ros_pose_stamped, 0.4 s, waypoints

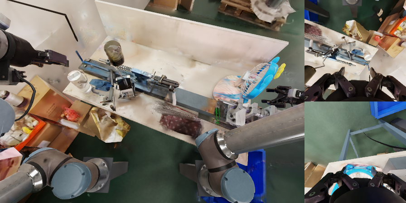R 454 -672 57, 43 59 -68, -81 58 0, 88. L 379 358 405, 46 0 -89, 0 100 0, 88. Camera 80 0 752, 42 2 -91, 3 -100 -1
right_pose: {position: {x: 0.4537, y: -0.6721, z: 0.0570}, orientation: {x: -0.418, y: 0.816, z: 0.181, w: 0.356}}
right_gripper: {position: 0.0876}
left_pose: {position: {x: 0.3789, y: 0.3578, z: 0.4049}, orientation: {x: -0.002, y: 0.972, z: -0.001, w: 0.237}}
left_gripper: {position: 0.0876}

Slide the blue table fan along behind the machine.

right_pose: {position: {x: 0.4666, y: -0.6412, z: 0.0435}, orientation: {x: -0.399, y: 0.813, z: 0.186, w: 0.380}}
